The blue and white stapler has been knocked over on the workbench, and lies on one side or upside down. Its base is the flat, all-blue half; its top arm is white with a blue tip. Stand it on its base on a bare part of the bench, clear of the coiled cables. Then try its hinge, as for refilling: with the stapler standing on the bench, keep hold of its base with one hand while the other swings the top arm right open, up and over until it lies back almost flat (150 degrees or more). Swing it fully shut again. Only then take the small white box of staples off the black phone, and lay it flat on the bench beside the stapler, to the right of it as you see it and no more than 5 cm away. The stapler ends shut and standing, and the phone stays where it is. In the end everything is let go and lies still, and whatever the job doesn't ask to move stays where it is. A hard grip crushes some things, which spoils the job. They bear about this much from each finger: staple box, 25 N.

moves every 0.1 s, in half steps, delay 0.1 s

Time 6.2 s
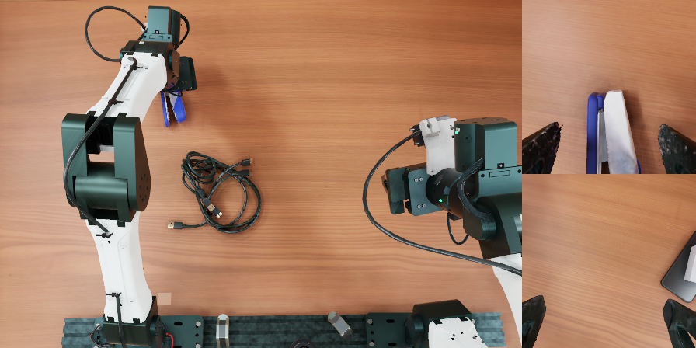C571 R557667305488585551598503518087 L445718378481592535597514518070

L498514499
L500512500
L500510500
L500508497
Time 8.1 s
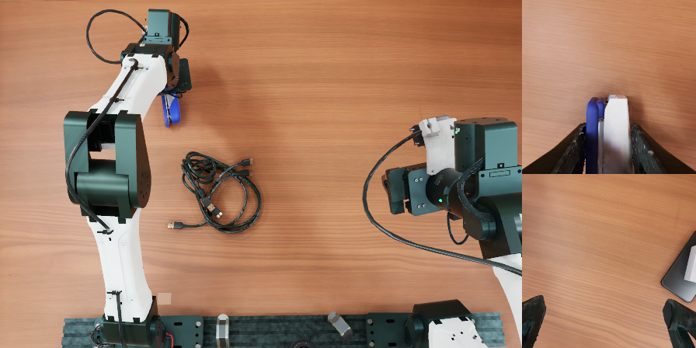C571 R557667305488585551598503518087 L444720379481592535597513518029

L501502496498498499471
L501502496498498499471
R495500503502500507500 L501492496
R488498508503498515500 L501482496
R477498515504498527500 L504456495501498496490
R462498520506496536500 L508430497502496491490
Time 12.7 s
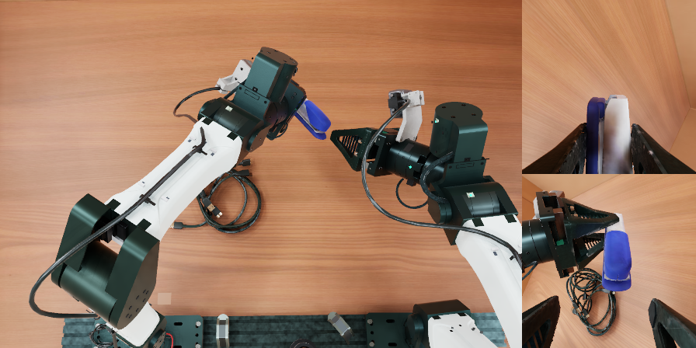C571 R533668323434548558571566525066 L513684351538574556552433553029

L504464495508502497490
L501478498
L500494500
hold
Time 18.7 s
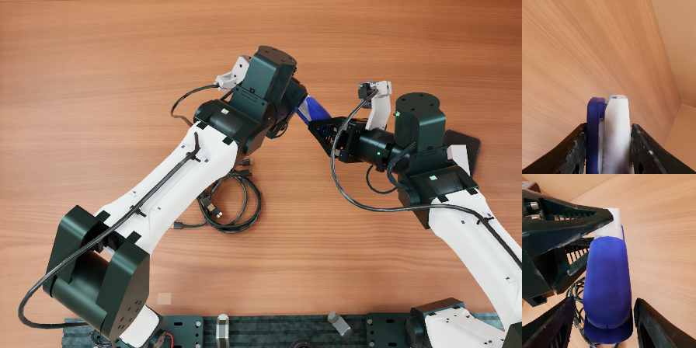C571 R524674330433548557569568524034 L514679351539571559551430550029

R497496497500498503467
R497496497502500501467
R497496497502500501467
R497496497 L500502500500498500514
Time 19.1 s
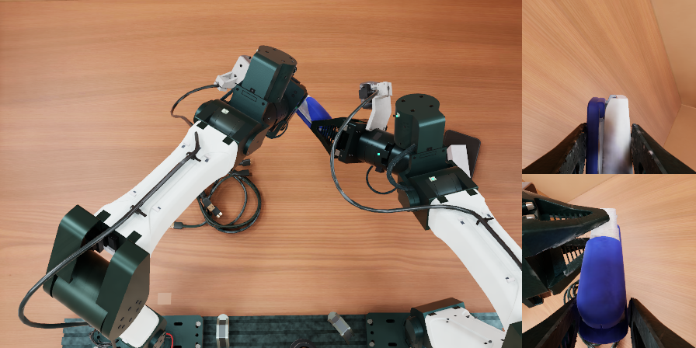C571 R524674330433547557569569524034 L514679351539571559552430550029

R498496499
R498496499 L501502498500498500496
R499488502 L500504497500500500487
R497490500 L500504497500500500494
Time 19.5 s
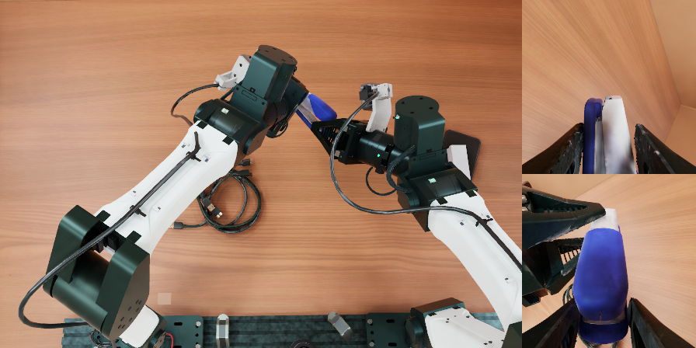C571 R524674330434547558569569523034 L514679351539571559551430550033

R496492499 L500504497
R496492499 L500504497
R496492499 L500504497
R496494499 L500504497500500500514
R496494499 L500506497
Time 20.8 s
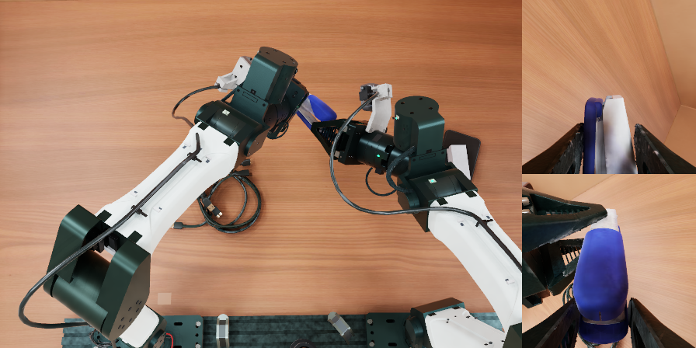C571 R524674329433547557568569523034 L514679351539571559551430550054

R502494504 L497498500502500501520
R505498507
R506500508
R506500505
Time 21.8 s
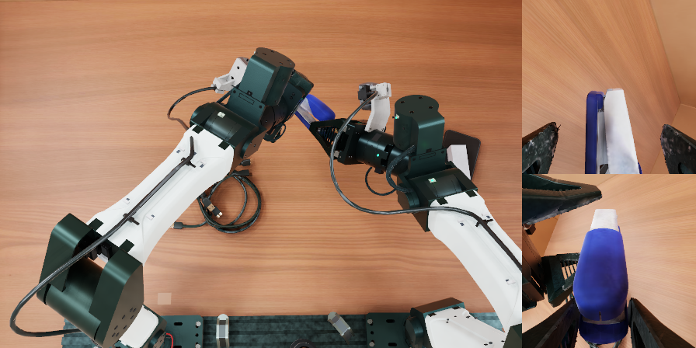C571 R523673330433547557568569524034 L511675347539572558552431551074

R508516499512490492490 L494474458473500498500
R515536492520480486490 L522498474464498493500
R524562484525474480490 L544510488462496489500
R531588473524468475490 L555540491455494491500
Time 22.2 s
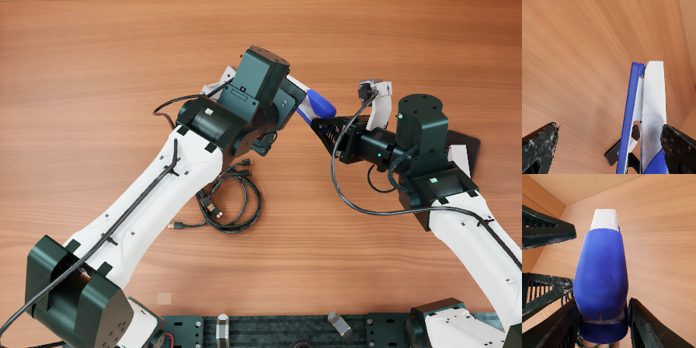C571 R525673331432542560570560537034 L510674339537582545553442562074

R530602468523464473490 L560558485448494493500
R527602468523462473490 L564556484450494491500
R526598467526462472490 L565550485451494490500
R524596463528460474490 L565550482450494491500
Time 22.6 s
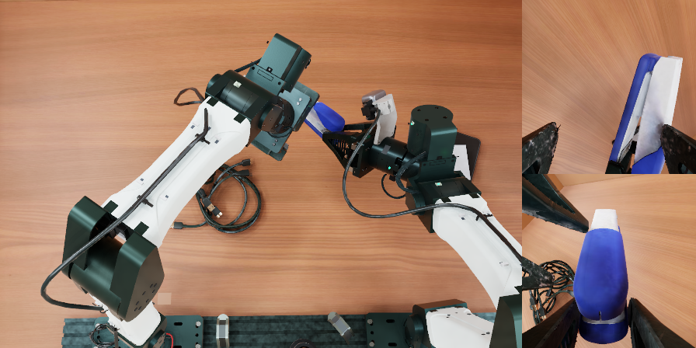C571 R531684330431543557572542556034 L516684336536591521551462577074

R524594460528460477490 L567552481450494491500
R524592460528458477490 L568554479448494493500
R524592457528458477490 L566556478447494491500
R522590456529458478490 L565556479450494491495
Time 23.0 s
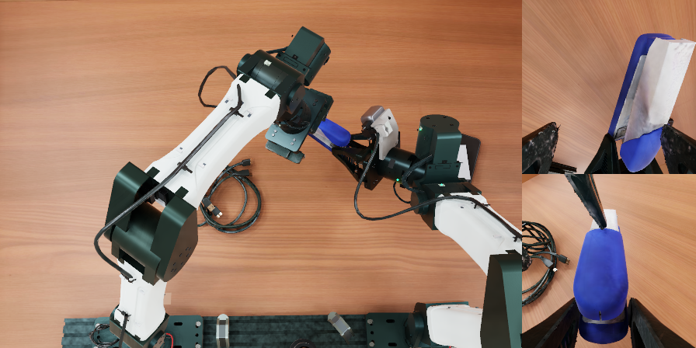C571 R537696328428545554566519572034 L524692332536593496549485586074

R521588454529458478490 L561558478451494492495
R512584455520466486490 L554552480467496493490
R504576459514474493490 L547546485480496493492
R500566460503480500490 L537538487488498495500
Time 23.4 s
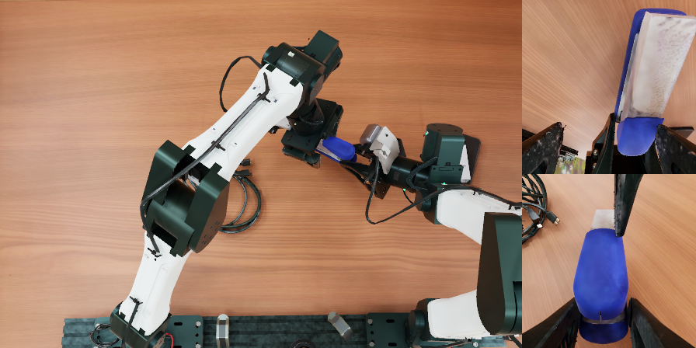C571 R541706327427545551556497583034 L530699329538590480548499588062

R497550461495486503490 L528532489491498498500
R494544461491490508490 L518534492492498501500
R493542462489492509490 L512536492490496502500
R493548459484494510490 L512538492490496502500
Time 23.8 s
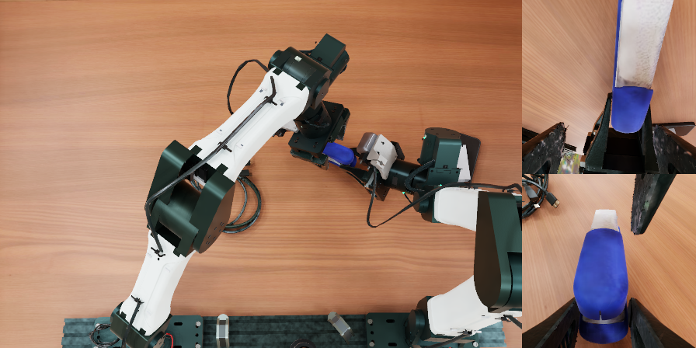C571 R541710328426545550552491585034 L533700329540589480548498588062

R494548458481496510490 L512540489490498502500
R494544461482496511490 L510542485489498504500
R495538459482496511490 L507542485489498504500
R494538458481496510490 L506540487490498505500
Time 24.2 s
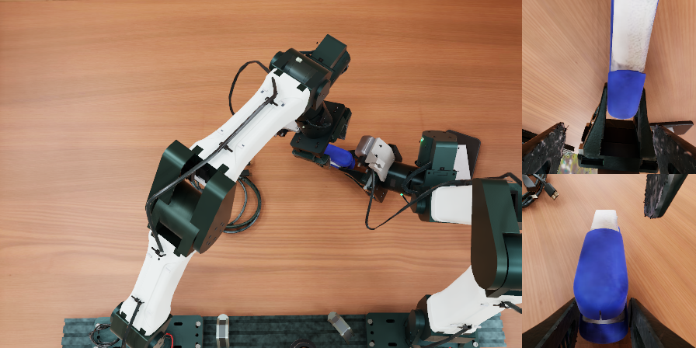C571 R542714327426545550552491585034 L534700329541589480548497588062

R494538458482496511490 L506538487490498505500
R493534459482496511490 L505536488490498505500
R494532458482496511490 L505534488490498505500
R494526458482496511490 L503534490490498505500
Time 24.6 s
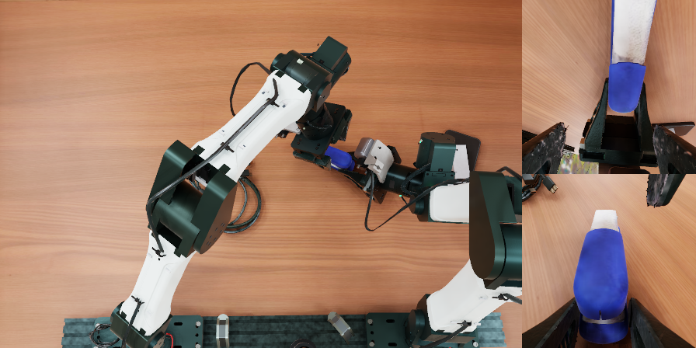C571 R542716327426545550552491585034 L534701328541589480547498588062

R494524458482496511490 L503530490492498503500
R494524458482498511490 L502518494493498502500
R493524459482498511490 L503506497
R493520468485498508490
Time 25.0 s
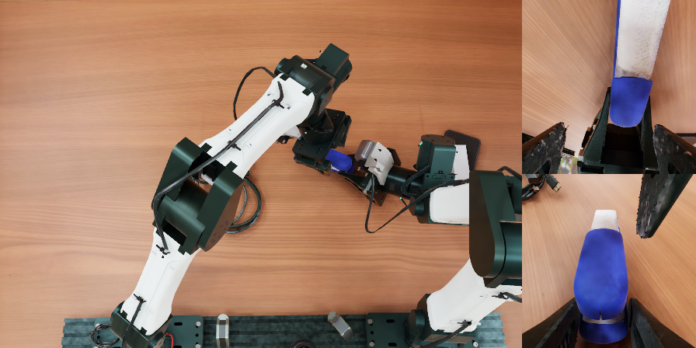C571 R541717325424544548551494586034 L534706327539589477547503588062

R497516479488500505490 L502496501
R499512486490502502490 L502494501
R501510490492502501490 L502496501
R501508496 L502496504
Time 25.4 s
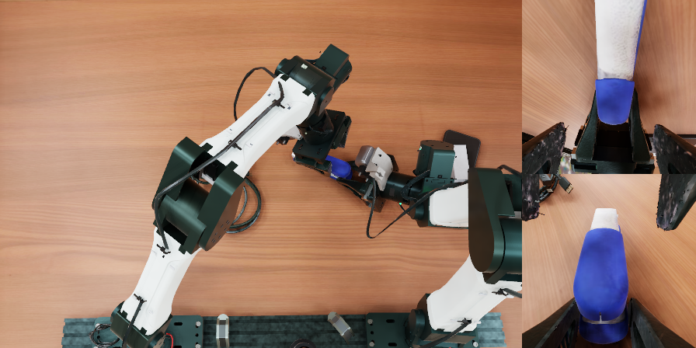C571 R541717323422544546550498587034 L534706327539589476546503589062

R503508497 L500496503
R503506500 L502496504
R503506500 L502494504
R503506500 L502496504
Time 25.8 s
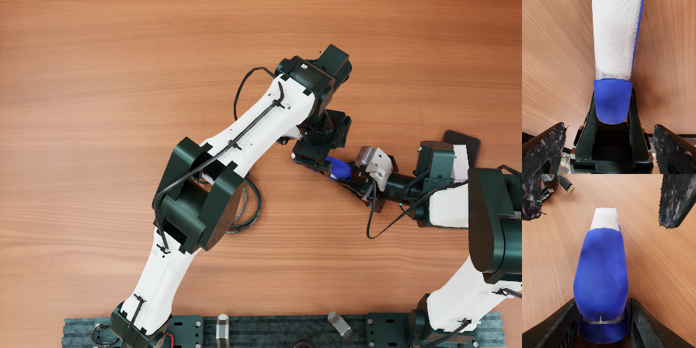C571 R541718323422544545550499587034 L535705327540589477546503589062

R502504501 L500496503
R503504503
R503504503
R503504503
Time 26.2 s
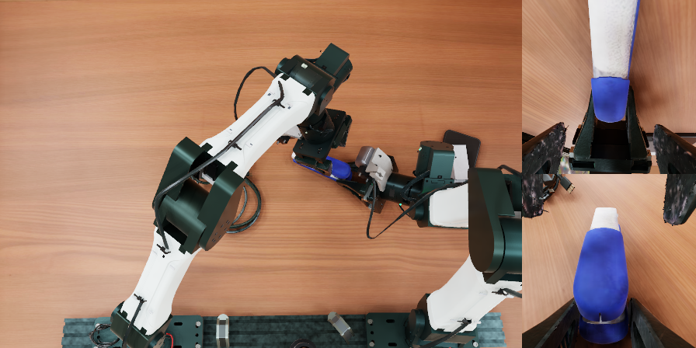C571 R541718322422544545550500587034 L535705327540589477546502589062

R503502503
R503502503
R503502503
hold
R500502503 L505506497
R500502503 L511512493
R502504501 L515526486
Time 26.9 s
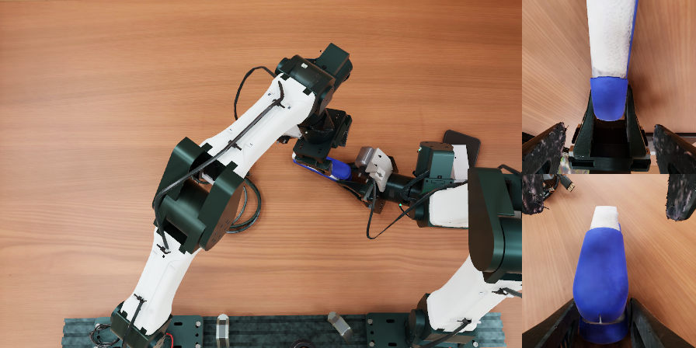C571 R541718322423545545550500586034 L535705327540589477546502589062

R500502503 L517536483500498500500
R500504503 L511544478495498503500
R500504503 L502538476492496506500
R502504501 L503534481495496506500
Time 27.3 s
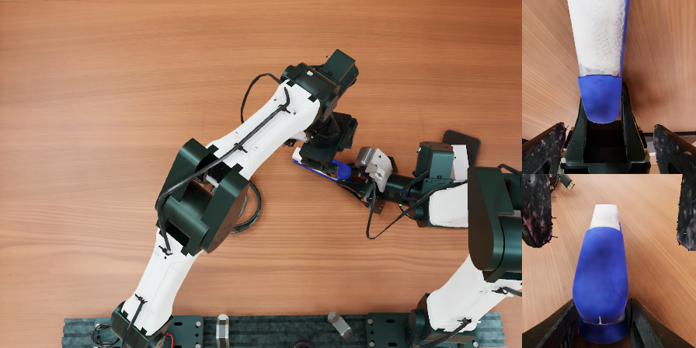C571 R541718322423545545550500586034 L538708327542588479547499588062

R500504500 L500538482495498506500
R499504502 L500540482495498506500
R500504500 L499542483495498506500
R500504500 L497538482495498506500
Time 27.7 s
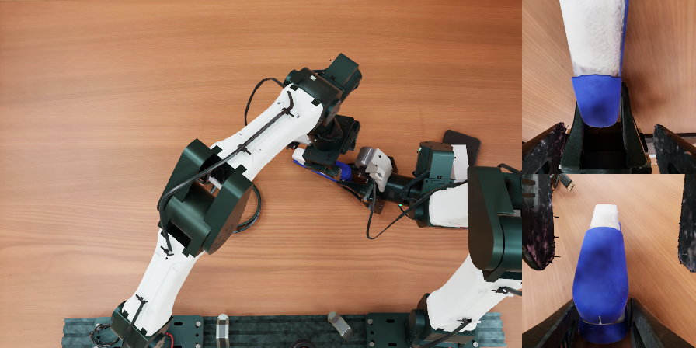C571 R541718322422544545550500586034 L540710326543588480546498589062

R500504500 L496538480494498508500
R500504500 L496536483495498506500
R500504500 L495532485495500506488
R500504500 L493530484494500508488
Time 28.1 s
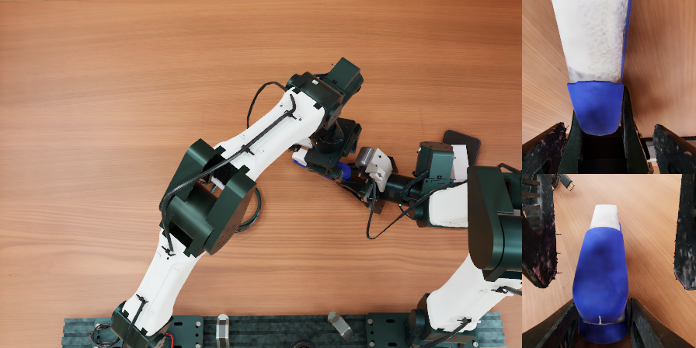C571 R541718322422544545550500587034 L541711326543588480546498589056

R500504500 L492528485495500506494
R500504500 L492524485495500506500
R500504500 L492520485495500506500
R500504500 L492520485495500506500
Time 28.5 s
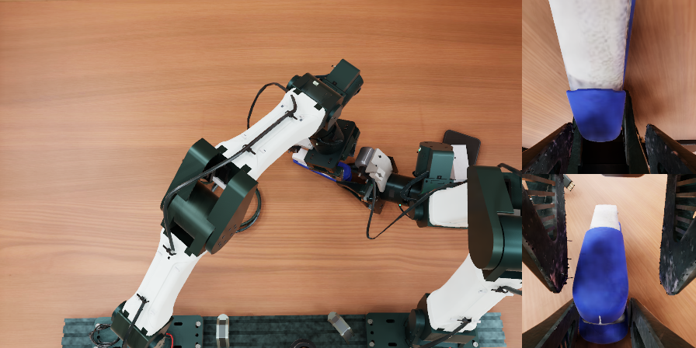C571 R541718322422544545550500587034 L541712326542588479546499589051

R500504500 L493520486496500505500
R500504500 L495516490
R500504500 L497508497
R500504500
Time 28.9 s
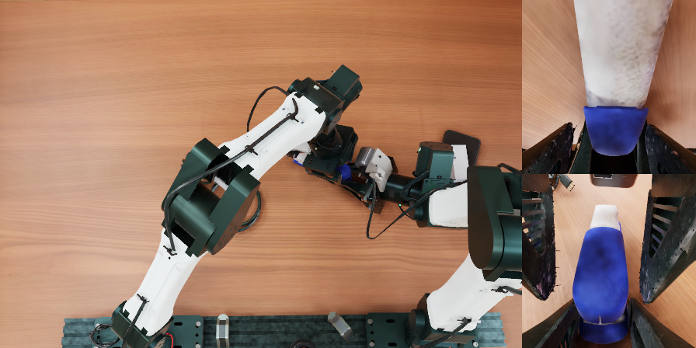C571 R541718322422544545550500587034 L540715324540589477546502589051

R502504501
R500504500
R500504500
R502504501
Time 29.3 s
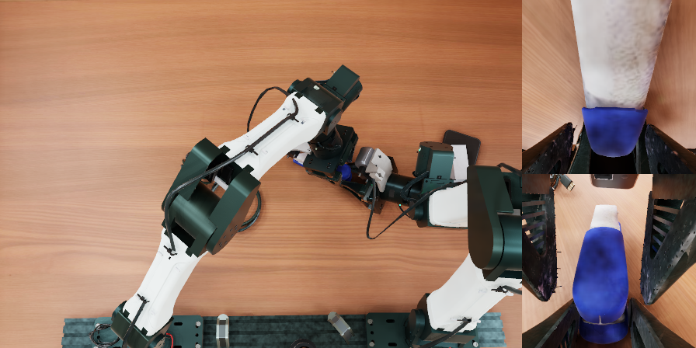C571 R541718322422544545550500587034 L540715324540589477546502589051

R500504500
R502504501
R500504500
R500504500
R500504500
R502504501 L500498500500498500495
R502504501 L500498500500500500495
R502504501 L500498500500500500492
R500504500 L500498500500500500492
R500504500 L500498500500500500492
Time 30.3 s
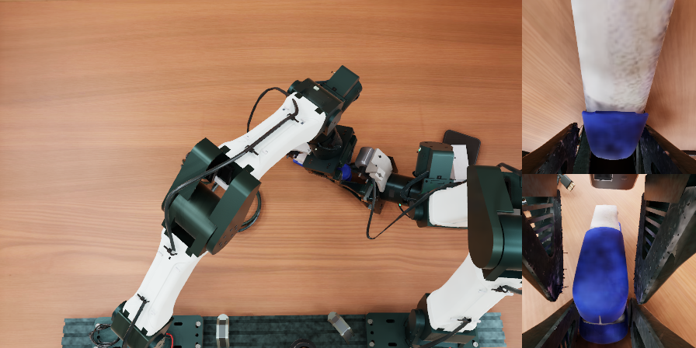C571 R541718322422544545550500587034 L540715324540589477546502589040

R502504501 L500498500500500500492
R500504500 L500498500500500500492
R500504500 L500496500500500500492
R500504500 L500498500500500500492
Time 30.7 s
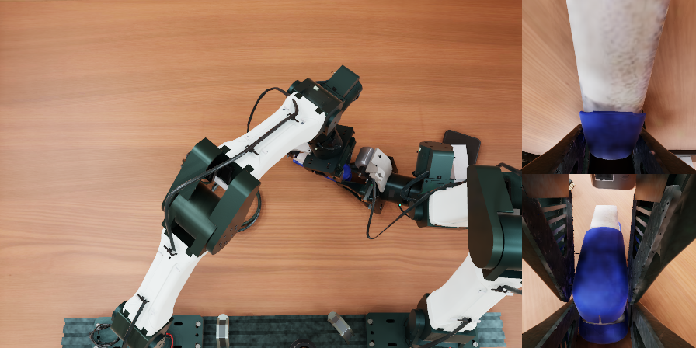C571 R541718322422544545550500587034 L540715324540589478546502589030

R502504501 L500496500500500500492
R502504501 L500496500500500500495
R502504501 L502498501500500500495
R500504500 L502490501500500500506
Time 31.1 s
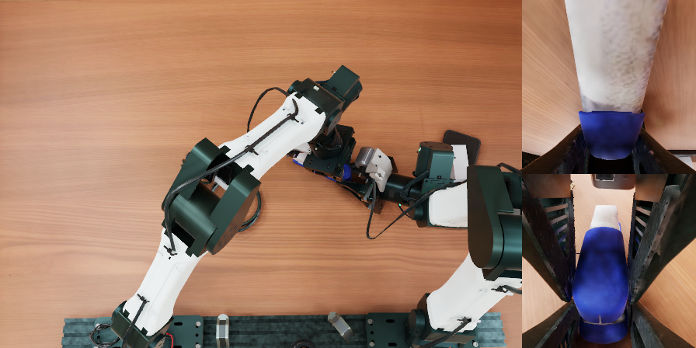C571 R541718322422544545550500587034 L540715324540589478546502589030

R502504501 L499484502
R502504501 L495466503502500504500
R502504501 L492450506505500507500
R503504503 L480430514508500509500
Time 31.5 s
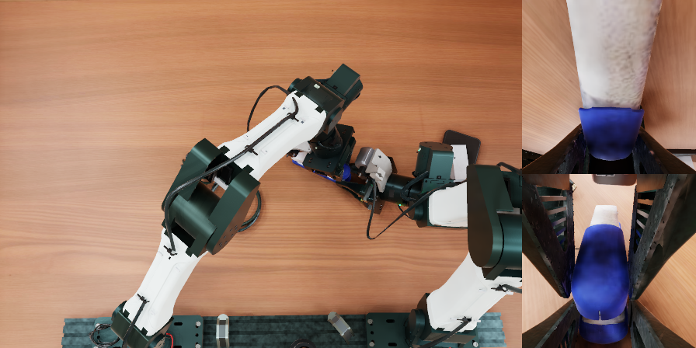C571 R540718322421543544550502587034 L539713324538590477546503589030

R505504504 L469418521509498511500
R505504504502502494490 L454414529512498510500
R506504505502502494490 L442412534512500510500
R506506505502502494490 L425420544514500512500
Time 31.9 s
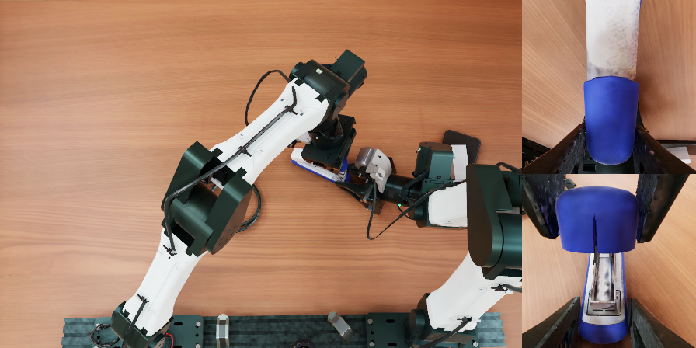C571 R540718322421543543549502587034 L535703325533592478547505588031

R508506506502504494490 L413428552515498513500
R508504506502504494490 L427450545517498511500
R508506506502504494490 L416462552518496516500
R508506506502504494490 L401472560518496518500
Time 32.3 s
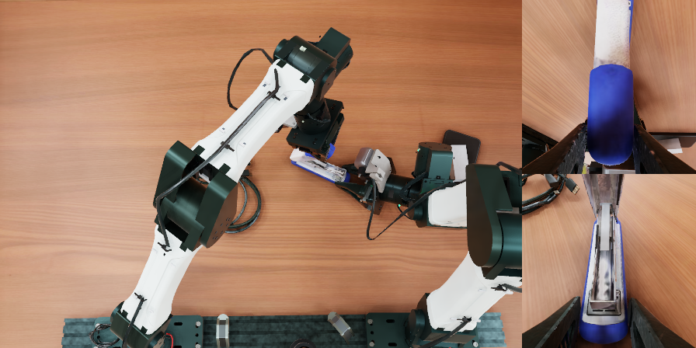C571 R540718322421543543549502587034 L528697329531593478548505588031

R508504506502504494490 L408476555518496518500
R509504505502504494490 L398488560520496523500
R509504505502502494490 L390502564522498527500
R509504505504502493490 L400506559520498525500
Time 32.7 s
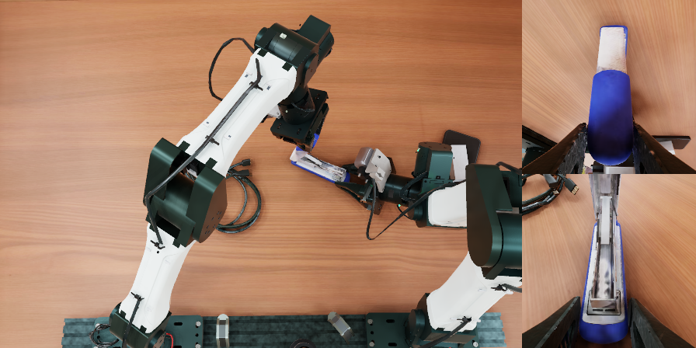C571 R540718322421543543549503587034 L521694333530593480547504588031

R506504505505502494490 L393524561519498527500
R507504504505502494490 L388542560516498527500
R507506504505502494490 L402544550513498524500
R506506502505502494490 L406562546512500523500
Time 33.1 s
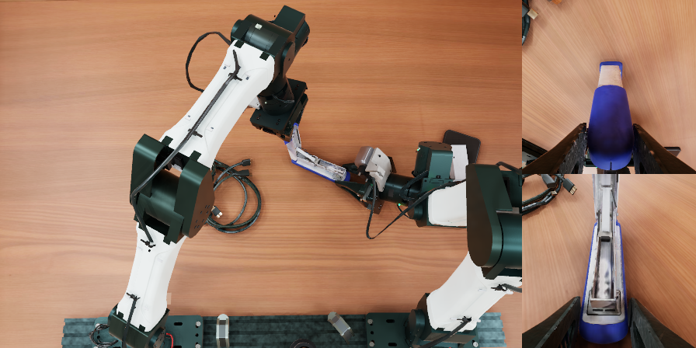C571 R540718322421543544550502587034 L509696340525596485545502589030

R506504500 L425570539508502518500
R503504497 L441562529504502514500
R502504494 L455564519501502511500
R502504494 L462568517499500510500
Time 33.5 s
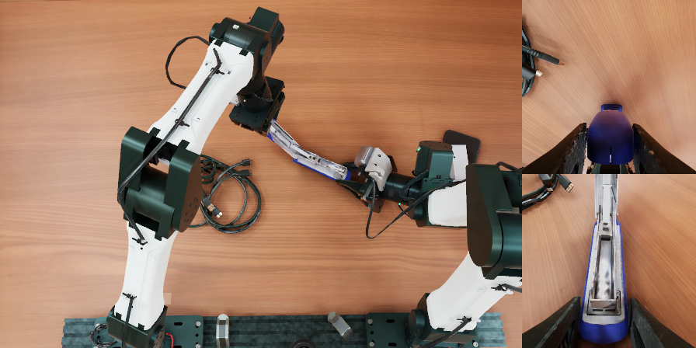C571 R540718323422544545550500587034 L501702344521597488546500589030

R502504494 L464572514499500510500
R502504494 L472564508498500509500
R501504493 L478560505496500507500
R501504493 L483554501498500506500
